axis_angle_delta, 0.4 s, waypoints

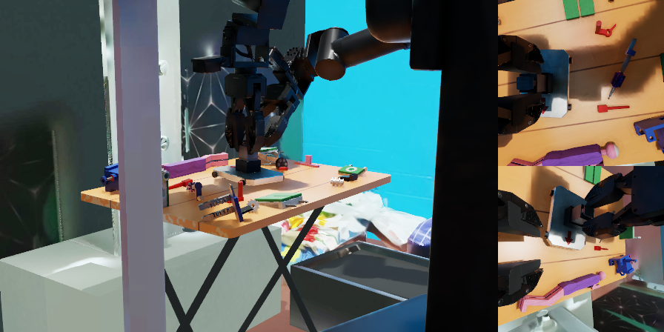R 487 -64 71, -13 70 -70, 98 18 0, 37. L 397 34 79, 0 2 -100, 100 4 0, 30. Camera -696 858 311, 78 -60 -20, -61 -79 0

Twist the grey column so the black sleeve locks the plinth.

right position: 0.0 0.0 0.0; rotation: -0.38 -0.70 -0.61 0.1; gripper: 3.8
left position: -0.6 -0.5 0.2; rotation: -0.06 0.03 1.00 17.5; gripper: 0.0
